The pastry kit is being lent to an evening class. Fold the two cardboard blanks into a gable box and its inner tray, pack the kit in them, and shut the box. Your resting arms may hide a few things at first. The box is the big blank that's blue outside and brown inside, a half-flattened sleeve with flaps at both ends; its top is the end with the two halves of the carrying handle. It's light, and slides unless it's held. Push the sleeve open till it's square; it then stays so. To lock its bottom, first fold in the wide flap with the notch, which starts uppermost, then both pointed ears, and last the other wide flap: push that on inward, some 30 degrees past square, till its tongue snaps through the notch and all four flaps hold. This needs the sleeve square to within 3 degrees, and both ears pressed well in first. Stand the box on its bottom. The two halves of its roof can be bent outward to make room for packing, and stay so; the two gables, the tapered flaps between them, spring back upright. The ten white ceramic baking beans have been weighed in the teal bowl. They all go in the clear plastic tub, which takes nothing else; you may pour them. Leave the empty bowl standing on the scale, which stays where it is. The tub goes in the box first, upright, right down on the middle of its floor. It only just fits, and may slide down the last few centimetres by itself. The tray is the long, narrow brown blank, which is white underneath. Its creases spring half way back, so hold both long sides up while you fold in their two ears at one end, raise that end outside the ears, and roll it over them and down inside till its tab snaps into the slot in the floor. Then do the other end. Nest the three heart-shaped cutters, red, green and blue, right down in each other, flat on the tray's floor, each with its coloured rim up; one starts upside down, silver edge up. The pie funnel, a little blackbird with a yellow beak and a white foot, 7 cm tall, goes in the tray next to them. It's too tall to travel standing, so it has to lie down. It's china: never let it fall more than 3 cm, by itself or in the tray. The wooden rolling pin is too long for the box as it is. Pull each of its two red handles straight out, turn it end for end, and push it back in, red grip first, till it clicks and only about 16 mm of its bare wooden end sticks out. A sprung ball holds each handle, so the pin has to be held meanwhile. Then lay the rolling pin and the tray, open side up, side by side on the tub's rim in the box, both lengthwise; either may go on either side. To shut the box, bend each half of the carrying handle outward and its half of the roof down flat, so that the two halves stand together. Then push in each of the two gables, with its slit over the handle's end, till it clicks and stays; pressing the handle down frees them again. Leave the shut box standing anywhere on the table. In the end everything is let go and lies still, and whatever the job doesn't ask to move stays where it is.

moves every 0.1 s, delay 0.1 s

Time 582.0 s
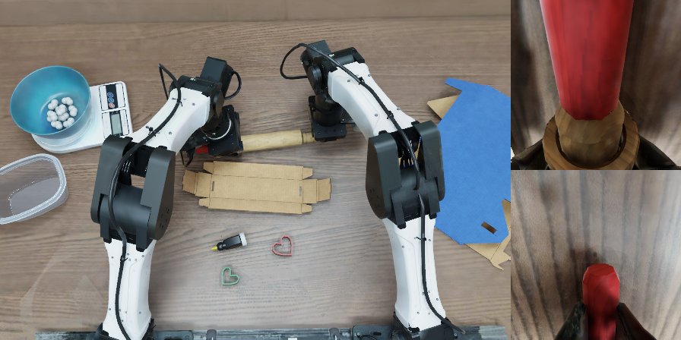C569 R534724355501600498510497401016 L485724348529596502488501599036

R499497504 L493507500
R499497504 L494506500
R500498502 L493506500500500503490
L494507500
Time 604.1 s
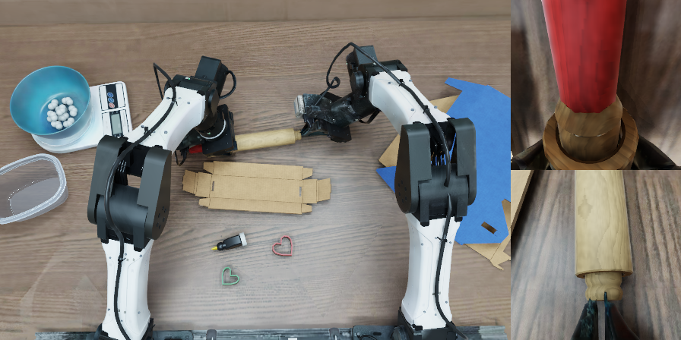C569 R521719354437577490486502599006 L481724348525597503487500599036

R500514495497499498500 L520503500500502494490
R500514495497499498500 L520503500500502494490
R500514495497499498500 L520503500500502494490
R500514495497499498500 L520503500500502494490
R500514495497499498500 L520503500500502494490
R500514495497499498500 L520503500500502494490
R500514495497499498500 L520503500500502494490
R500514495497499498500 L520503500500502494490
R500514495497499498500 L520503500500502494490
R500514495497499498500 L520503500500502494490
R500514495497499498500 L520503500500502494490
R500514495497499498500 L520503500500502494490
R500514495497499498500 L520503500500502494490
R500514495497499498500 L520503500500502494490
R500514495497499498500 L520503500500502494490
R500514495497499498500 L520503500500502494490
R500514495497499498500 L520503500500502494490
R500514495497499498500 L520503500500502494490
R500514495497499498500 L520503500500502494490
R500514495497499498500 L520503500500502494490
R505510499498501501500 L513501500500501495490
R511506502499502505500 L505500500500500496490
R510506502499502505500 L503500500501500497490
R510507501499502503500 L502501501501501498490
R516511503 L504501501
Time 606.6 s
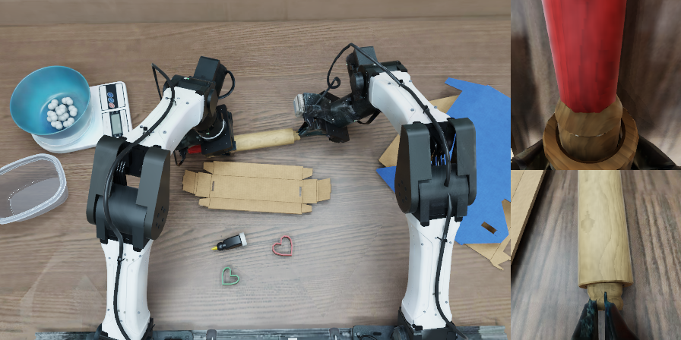C569 R518717354432572489486502599006 L481724348525597503487500599036

R521515504500502494500 L505501500
R525517507500503492500 L506500500
R528518508501504491500 L506500500
R525518507501503491540 L505501501
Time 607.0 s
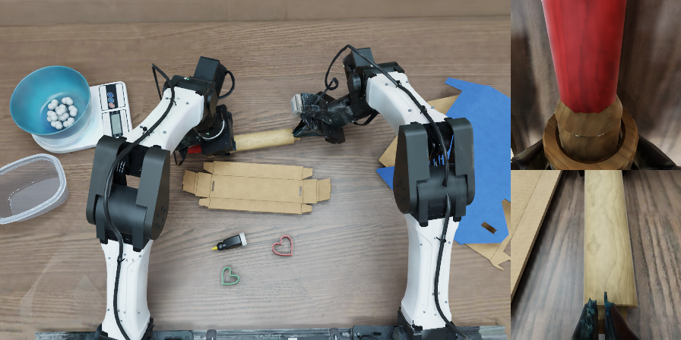C569 R516716353429569488484501599006 L481724348525597503487500599036

R523517506500503491540 L505501501
R518516504499502492530 L506500500
R510514501499501494513 L506500501
R505510500499500496506 L506501500
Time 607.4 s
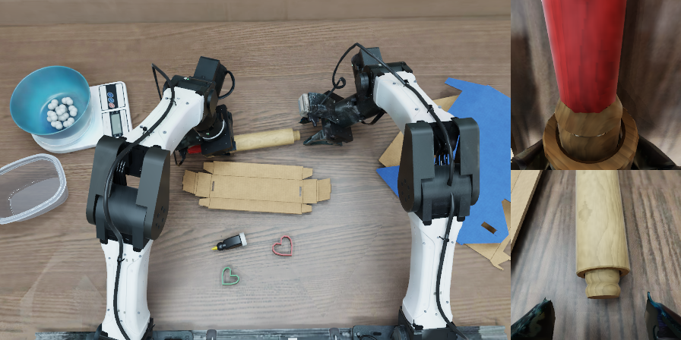C569 R521718354432573490487501599054 L481724348525597503487500599036

R502504500 L505501501
L504500501
L504500501
R487501498500500502500 L504501501
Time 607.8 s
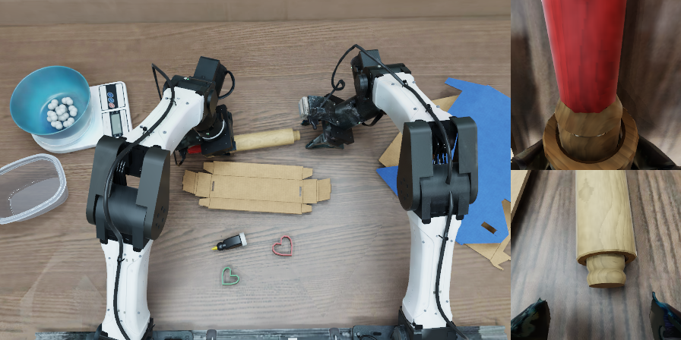C569 R522721354435575489487502599057 L481724348525597503487500599036

R475503494499499503500 L504500501
R469504490497499505500 L504500501
R463505485494499505500 L505500501
R464502489495501506500 L505501500
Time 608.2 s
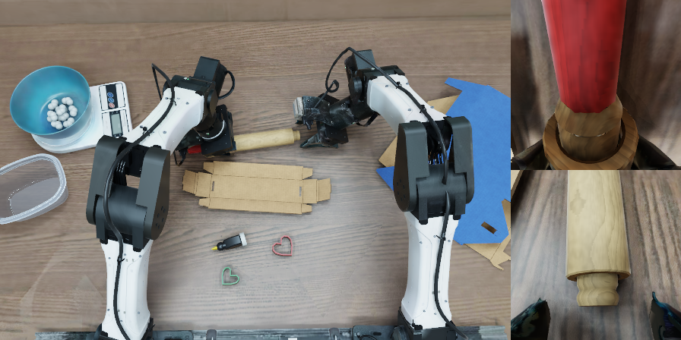C569 R518721355434574491486499599057 L481724348525597503487500599036

R467500494496503507500 L504500501
R477499493495503506500 L504500501
R485498491494502504500 L504501501
R491499491494501503500 L504501501
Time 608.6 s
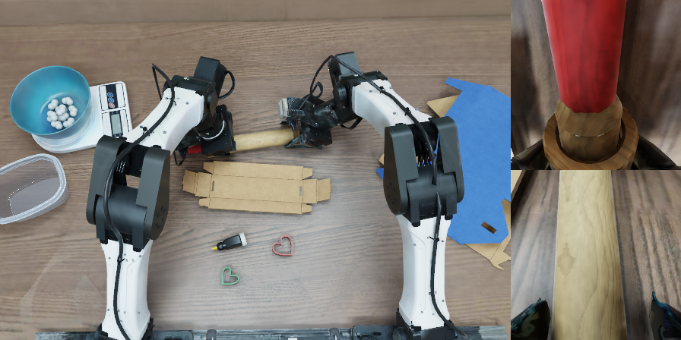C569 R511722355431572492487498599057 L481724348525597503487500599036

R492499491495500503500 L504500501
R492499492496500503500 L505501500
R492499492496500502500 L505501500
R493500492496500502500 L504501501
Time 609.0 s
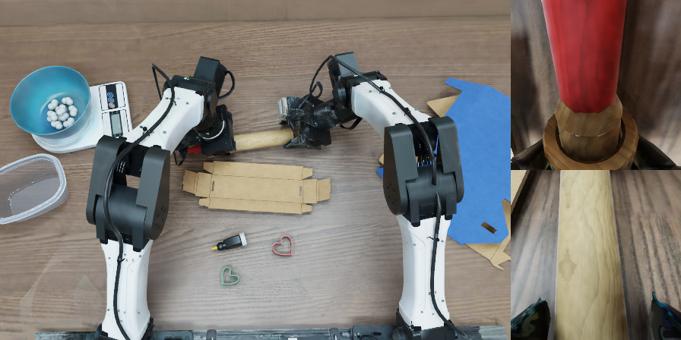C569 R510721355430571492488500599057 L481724348525597503487500599036

R495500494 L504500501
R498500496 L504500501
L504501501
R500499500500500500470 L504500501501501498517
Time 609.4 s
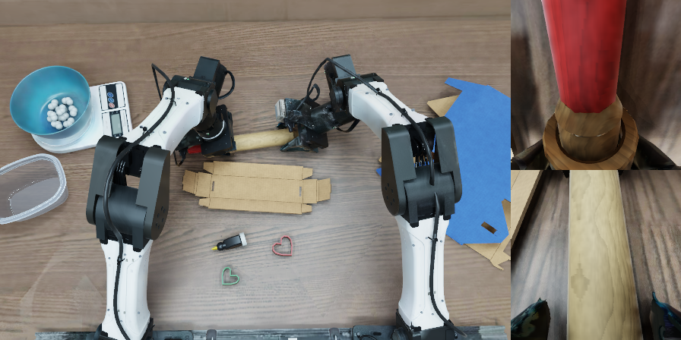C569 R508722353429569489488502599057 L481724348525597503487500599036

R500499501501500500470 L504501501501501498517
R500499501501500500486 L504501501501501498512
R500499501501500500491 L503501502
R500499501501500500491 L503501502
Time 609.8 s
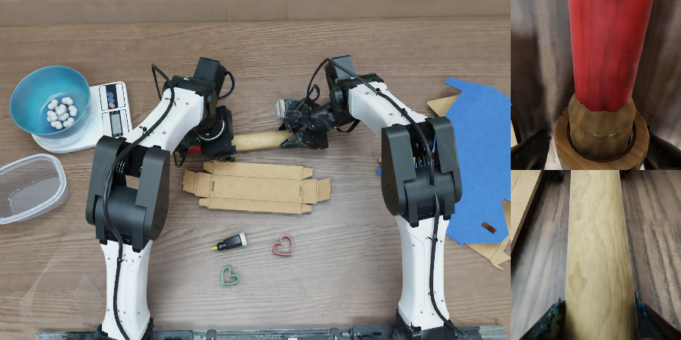C569 R508722353429569489488503599037 L481724347525597502487501599051

R500499501501500500491 L504501502
L498487506501501500500
L493474510502502502500
L492465516504502503500
R502499503 L485467525506505507500
R504499504 L481472530507507509500
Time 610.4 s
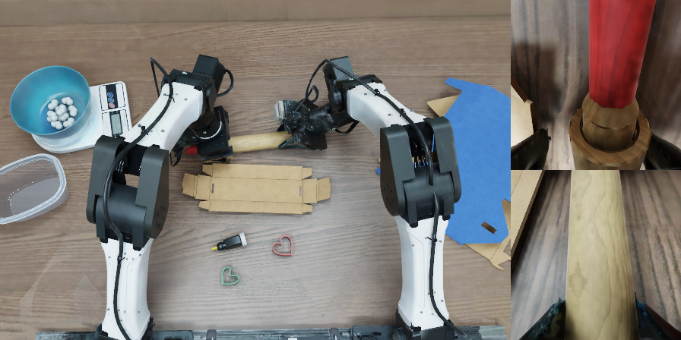C569 R507722352428568488487503599037 L478721345519598495487507599052

R504499503 L482480530508507509500
R504499505501502498490 L484482527508508508500
R505499505501503498490 L487478525508508507500
R506499506501503498490 L491476525509508506500
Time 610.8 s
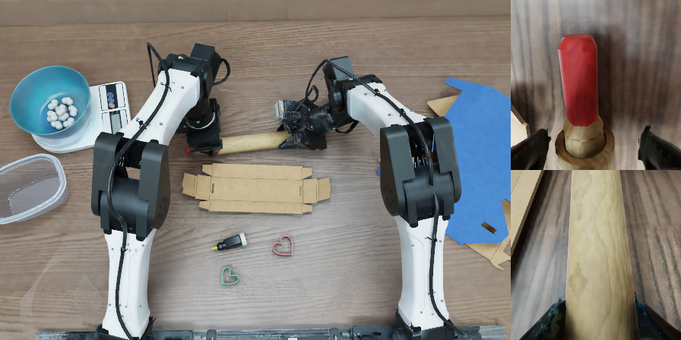C569 R507722352428569489487503599037 L470719348506599492492509599052

R507499505500504498490 L493476525509507505500
R508499505500504498490 L494478523508506504500
R508499505500504498490 L496480521508505502500
R509500508501504497490 L500481519509503500500
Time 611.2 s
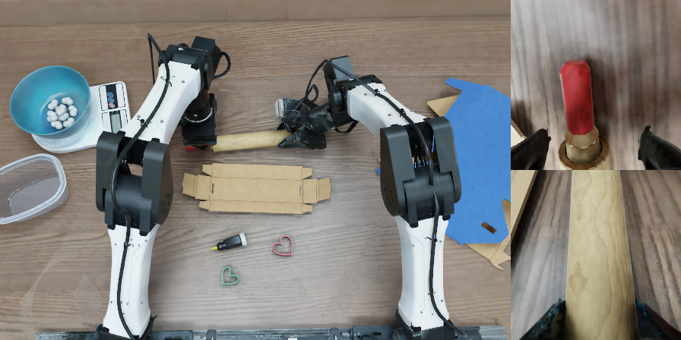C569 R507722353428568490489504599037 L466717350497600492497508600052

R509500511502505497490 L502481518509502498500
R509501512502506496490 L504481517508502497500
R509501509501505496490 L505481517508502496500
R509501505500504497490 L505481518508502496500
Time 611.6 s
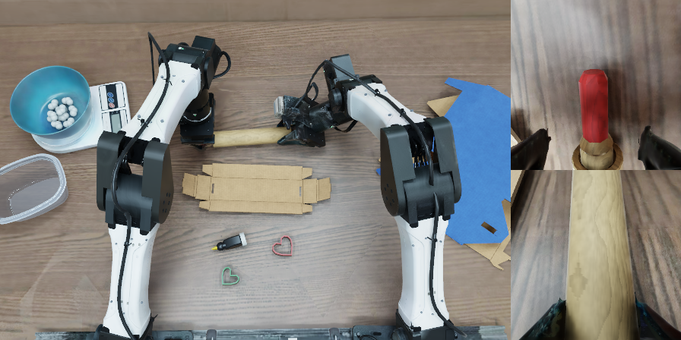C569 R507722355428569493492502600037 L465717350495600492499508600052

R509500505500503497490 L505481518508501496500
R509500504501503497490 L505485513507501496500
R509501505501502497490 L504490507504501497500
R510501504501502497490 L504492503502500498500
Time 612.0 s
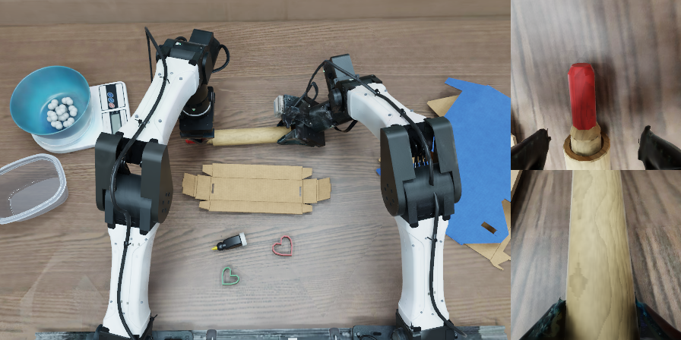C569 R507722355428569493493503600037 L465715353496600496500504600052

R509500504501502497490 L504492503502500498500
R508500504501502497490 L503493504503500498500
R506500503501501497490 L502495502
R503500501 L501495501
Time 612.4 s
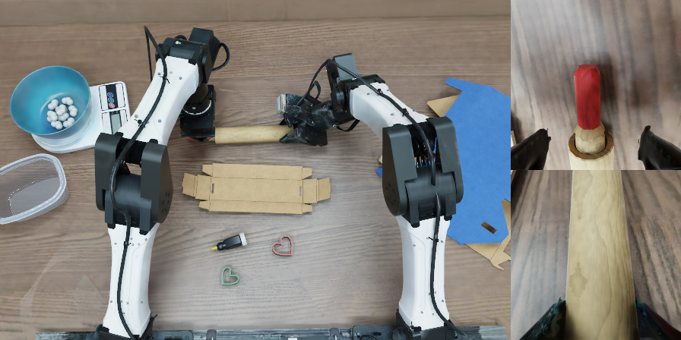C569 R509722356428569494495503600037 L466714354498600497500503600052

L500495500
L500495500
L500495500
L500497500
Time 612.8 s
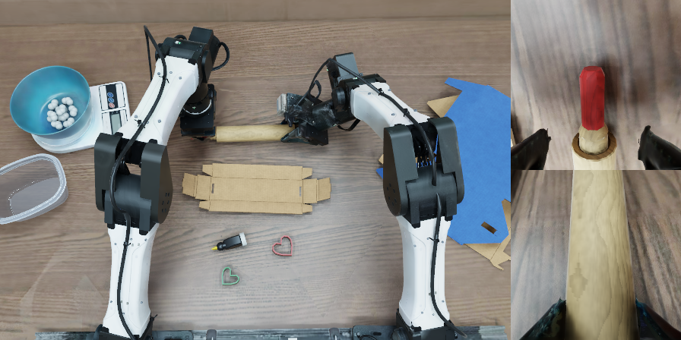C569 R509722356429570495495502600036 L467714354498600498500502600052

hold
L499502499
L499502498
L499502498
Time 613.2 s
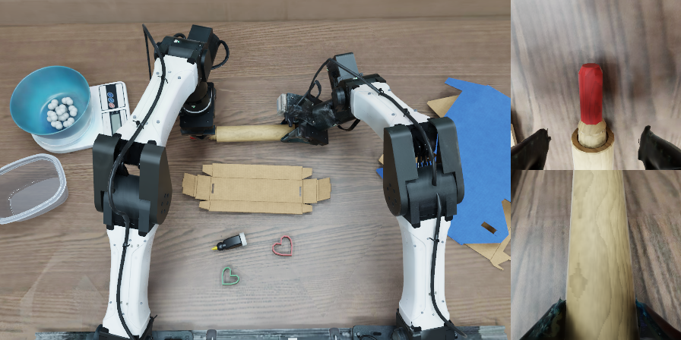C569 R509722356429571495495502600036 L467713354499600499500501600052

L500501499
L500500500
hold
L499511498499499501494
L498520496498499501494
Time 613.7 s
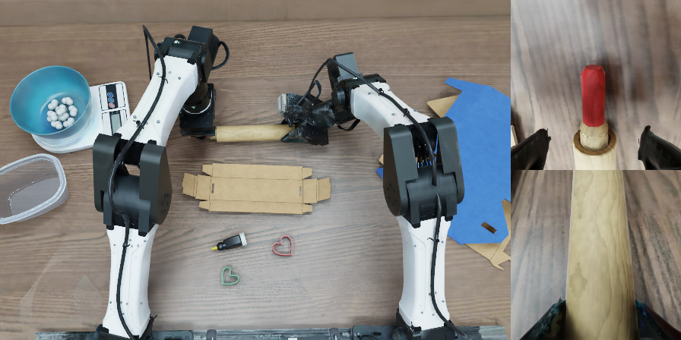C569 R509722356429571495495502600036 L467713354499600499500501600051

L497525494496499501500
L497518494497499501500
L498518499499499501493
L498519500500499501493
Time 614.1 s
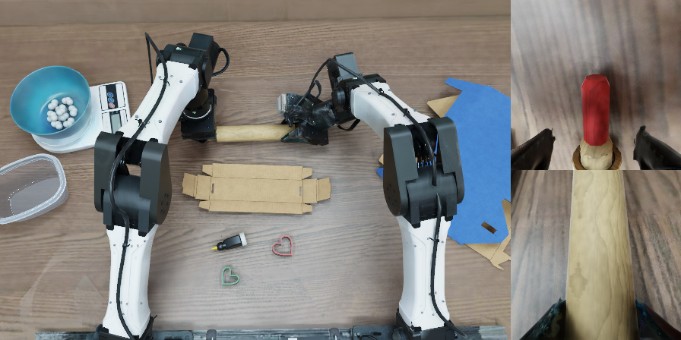C569 R509722356429571495495502600036 L466718354498600498500502600045

L499517501
L498513498
L498510498
L498509497
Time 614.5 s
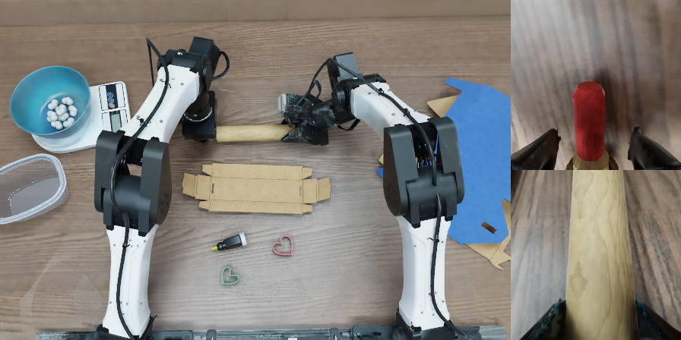C569 R509722356430571495495502600036 L466720354499600500500500600040

L498509498
L498509498
L498509498
L498509498
L498508498
L498508498
L498508498
L499508498498499500469
L499507498498500500469
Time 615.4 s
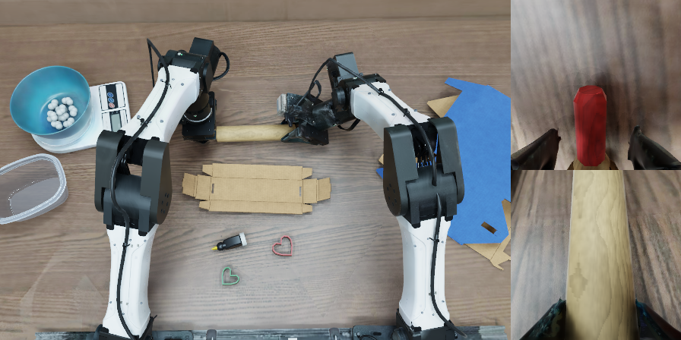C569 R509722356430571495495502600036 L466721354498600499499501600032

L499503499499500500486
L500502499500500500494
L500502499500500500494
L499502499499500500494
R501501500 L496502499
R503503500499501500490 L493501500499499501490
R505504500 L491501500499498502490
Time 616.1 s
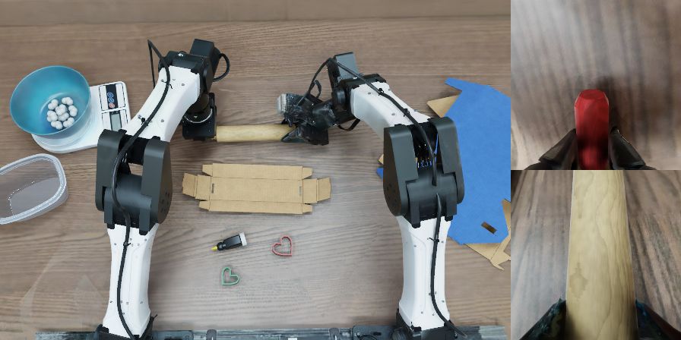C569 R509722356430571495495502600036 L466722354498600499499501600016

R506505500499502499490 L489501500499498503490
R506506500499502498490 L487501500500499504490
R507507499498502497490 L485501499499499506490
R507506499498502497490 L485501498499499506490
R507506499498502497490 L485501500500499505490
R507506500499502497490 L485501500500499505490
R507506500499502497490 L485501499499499506490
R507506500499502497490 L485501498499499506490
R507506500499502498490 L485501500500499505490
R507506500499502498490 L486501500500499505490
R507506499498502497490 L486501500500499505490
R507506499498501498490 L487501500500499505490
R506506500 L487501500500499505490
R506506500 L487501500500499505490
R506506500 L487501500500499505490
R506506500 L487501500500499505490
R506506500 L487501500500499505490
R506506500 L487501500500499505490
R506506500 L487501500500499505490
R506506500 L487501500500499505490
R508507500499502497490 L486501500500499505490
R511509501498502496490 L485501500499498506490
R511510500498502496490 L485501500499499506490
R511510501498502496490 L485501500500499506490
R512511500498503495490 L485501500500499506490
R512511500498503495490 L486501500500499506490
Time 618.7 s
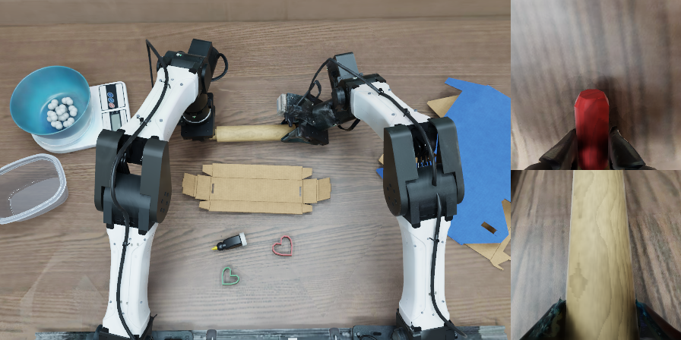C569 R509722356430571495495502600036 L465722354498600498498502600015

R512511500498502495490 L489501500500499505490
R511511500498502496490 L496500500
R507511499499501497490 L511497500500501497490
R503511498 L513497499500502497490
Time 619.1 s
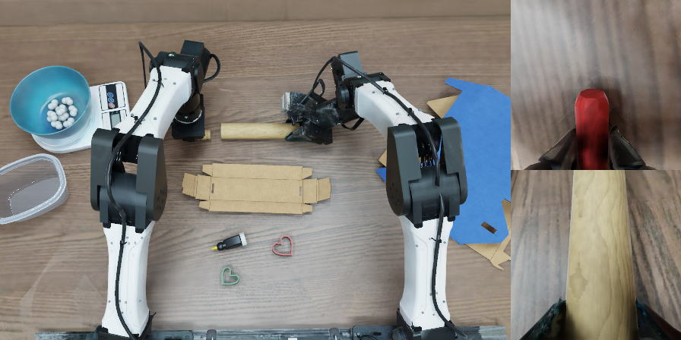C569 R512722357431572497497502600036 L458723354490599498496502600016

R502511496498500498490 L511497500500501497490
R502511496498500498490 L511497500500501497490
R502511496498500498490 L510497500500501497490
R502511496498500498490 L509497502501501497490
R502511496498500498490 L508497503501501497490
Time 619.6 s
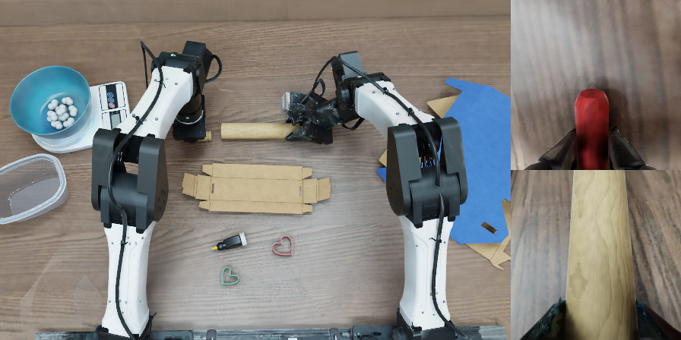C569 R512722357431572497497502600036 L459723353490599497496503600016

R502511496498500498490 L506497503501500497490
R502511496498500498490 L504497503501500497490
R502511496498500498490 L502498502
R502511496498500498490 L501498501
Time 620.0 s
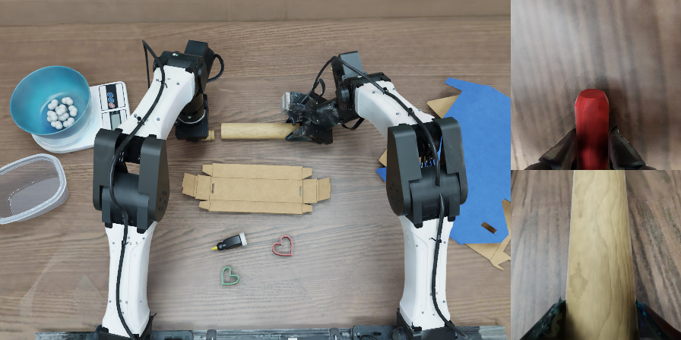C569 R512722357431573497497502600036 L461723354492600497497503600016

R502511496498500498490 L500499501
R502511496498500498490 L499499501
R502511496498500498490 L499499501
R502511496498500498490 L499499501
R502511496498500498490 L499499501
R502511496498500498490 L499499501
R502511496498500498490 L499499501
R502511496498500498490
R502511496498500498490
R502511496498500498490 L491497500501500499490
R502511496498500498490 L483495499501500497490
R497506496499499499490 L481496498501501496490
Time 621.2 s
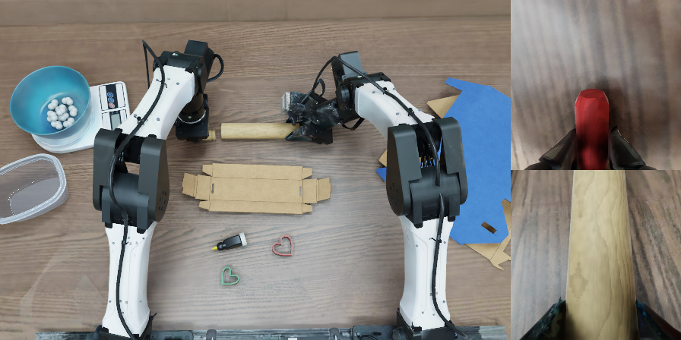C569 R512722357431573497497502600036 L461723354493600497497503600016

R492502496500498501490 L482495498501502495490
R492502495 L488494498501503497490
R490501496500497502490 L494494497501503498490
R489499495500497503490 L497494497
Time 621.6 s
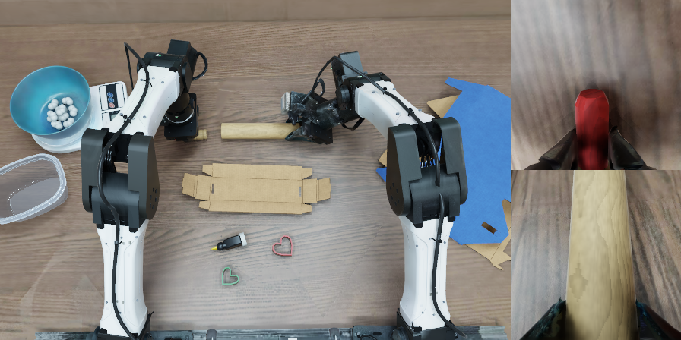C569 R512722357431573497497502600036 L456723354498600497497503600016

R489499496500497503490 L498494497501523500490
R489499496500497503490 L498494497500545500490
R489499496500497503490 L498494497500563500490
R489499496500497503490 L498494497501573500490
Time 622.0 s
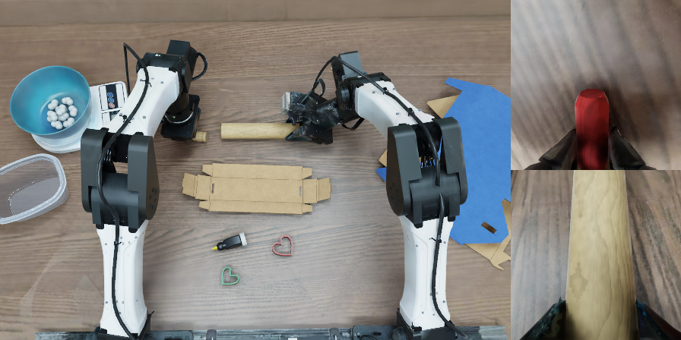C569 R512722357431573497497502600036 L456723354498600498522502598016

R489499496500497503490 L498494498501577499490
R489499496500497503490 L498495497500579499490
R491499497500498503490 L498495497500580499490
R492499497500498503490 L498495497501581500490
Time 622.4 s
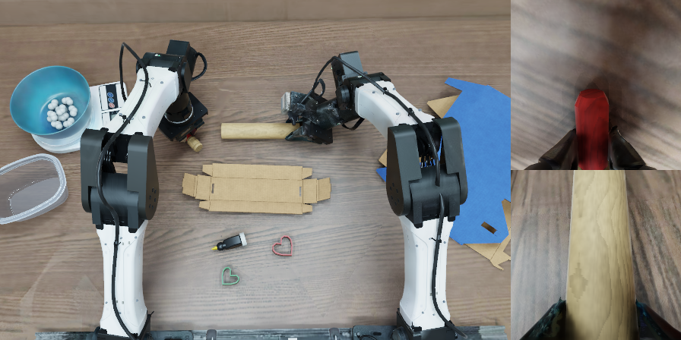C569 R512722357431573497497502600036 L454723355499600499581502558016

R492499497500498503490 L499495498501581500490
R493499497500498503490 L499495497500581500490
R493499497500498503490 L499495497500581500490
R495500496499499503490 L499495497500582499490
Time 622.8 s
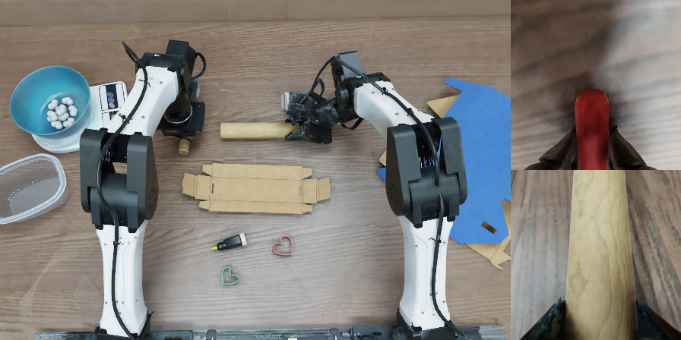C569 R512722358431573497497501600036 L453723356500600499599500484016

R496500496498499503490 L500495497500582499490
R497500496498499503490 L500495497500582499490
R497500496498499502490 L500495497500581499490
R497500496498499502490 L499495497500581499490
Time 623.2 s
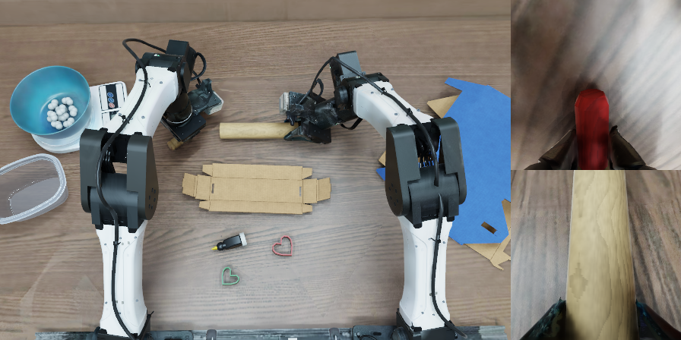C569 R511722358431573497497501600036 L454723357500600498558498419016

R497500497498499502490 L503495498501558499490
R497500497 L506495498501536500490
R498500498 L509495497500518500490
L510495498500509500490
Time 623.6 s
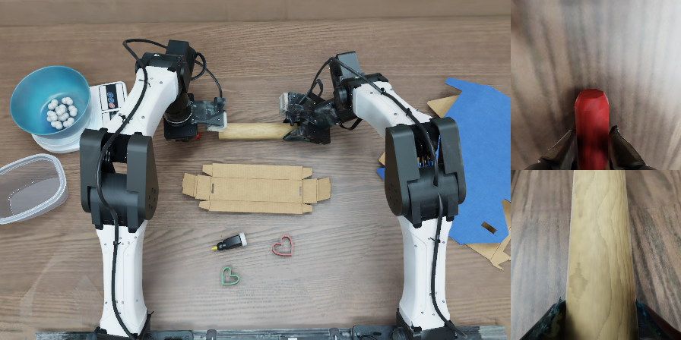C569 R511722357430572496496501600036 L455723358500600497508497400016

L512495499501506500490
L513495500501504500490
L509495500
L506495501
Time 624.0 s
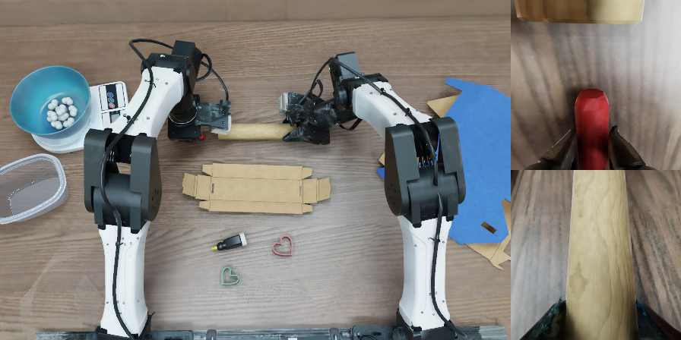C569 R510722357430571496496502600036 L458723357500600497503497400016

L504495501
L503495501
L503496501
L503496501
L503496500
L503497500
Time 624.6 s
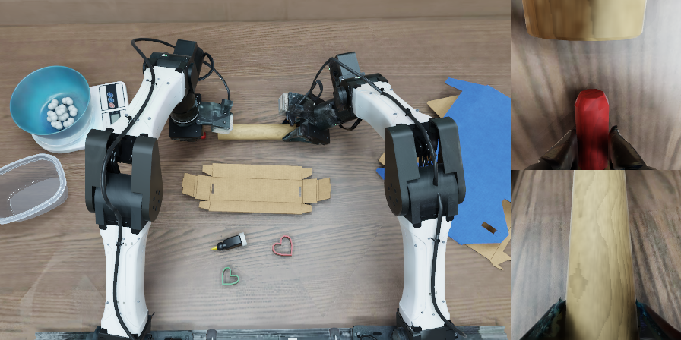C569 R510722357430571496496502600036 L459723358500600498502497400016

L501498500
L500498500
L500498501
L500498501
L500498501
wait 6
L502496501
L504493502
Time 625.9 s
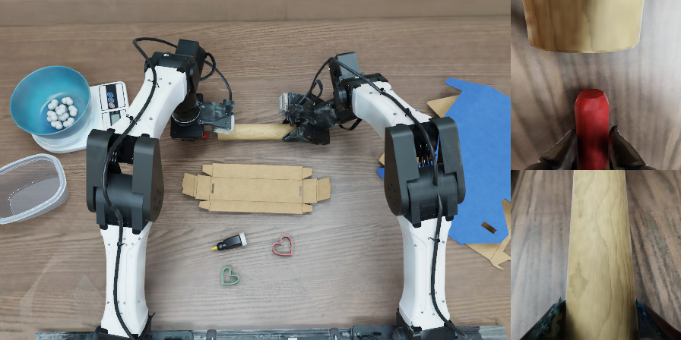C569 R510722357430571495496502600036 L459722358500600497501497400015

L504495502
L503498502
L501501499
hold
